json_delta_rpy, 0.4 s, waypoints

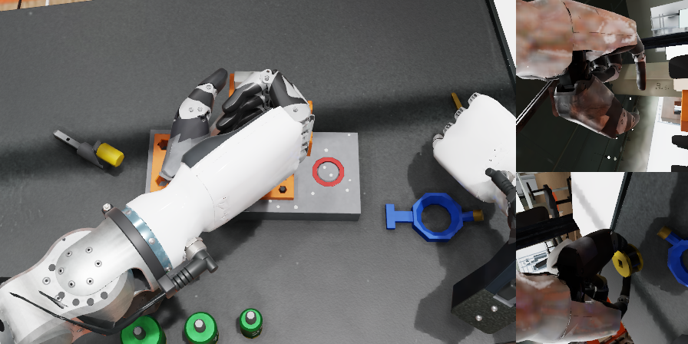R 377 -242 45, 31 -40 -86, 77 64 -2, 38, tips 11 77 184, 0 131 184, -11 82 116, -28 85 117, -46 87 119. L 392 3 252, 97 -15 -19, 15 99 1, 35, tips 6 -77 185, -4 -130 181, -16 -83 118, -33 -83 117, -51 -87 118. Camera 94 36 769, 39 -5 -92, -14 -99 0

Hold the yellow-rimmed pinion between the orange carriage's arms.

{"right": {"position": {"x": 0.8, "y": 0.6, "z": 3.9}, "rotation": {"roll": 1.0, "pitch": -0.2, "yaw": -0.3}, "grip": 0.00, "thumb": {"thumb_x": 0.0, "thumb_y": -0.1, "thumb_z": 0.0}}, "left": {"position": {"x": -0.1, "y": 0.0, "z": -0.2}, "rotation": {"roll": -0.1, "pitch": 0.0, "yaw": 0.0}, "grip": 0.42, "thumb": {"thumb_x": 0.0, "thumb_y": -0.2, "thumb_z": 0.0}}}
